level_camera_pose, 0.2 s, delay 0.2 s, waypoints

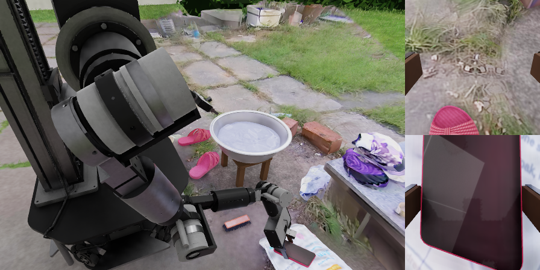R 333 897 531, 41 88 -23, -49 1 -87, 68. L 72 736 1356, 69 66 30, 39 1 -92, 74. Base. Camera 950, 0 56 83, 100 0 0
R583724383541588477451501413068 L518684589569566530539501408074 B500500500

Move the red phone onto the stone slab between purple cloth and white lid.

R584720382541588477452500412027 B500500499
